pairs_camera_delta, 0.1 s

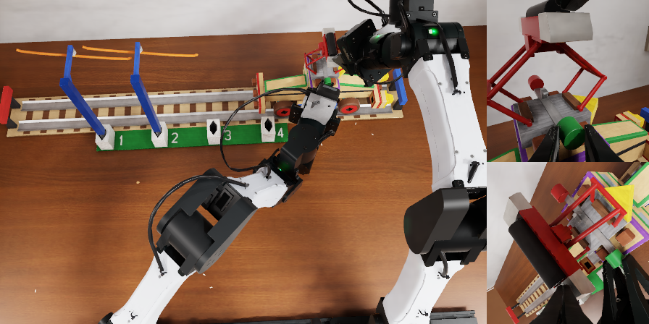R 185 -203 785, -41 -15 90, 52 77 37, 0. L 176 -159 859, 37 -88 30, 93 34 -15, 18. Camera 899, 0 -37 -93

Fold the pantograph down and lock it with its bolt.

R: position x=+3 y=+14 z=+28 rotation rx=-4.0 ry=+1.7 rz=+0.0 | L: grip=-6
